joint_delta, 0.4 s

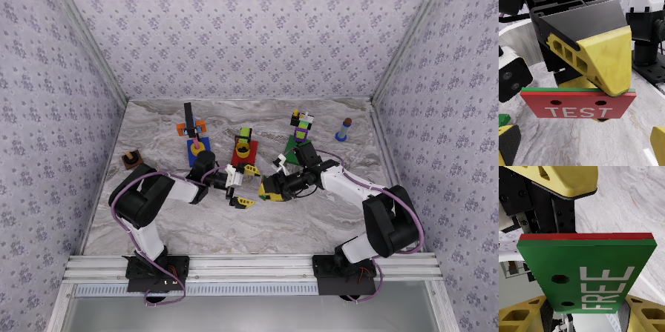R joints 25 85 46 -26 -62 28, 201 -46 136, -19 88 -43, 8 -42 -90, 44. L joints -33 103 36 50 68 25, 227 -17 131, -18 -98 -12, -97 20 -16, 92. Camera -169 -1 957, 50 0 -86, 0 -100 -1

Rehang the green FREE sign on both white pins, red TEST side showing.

R500500500500500500488 L476519509544467477501
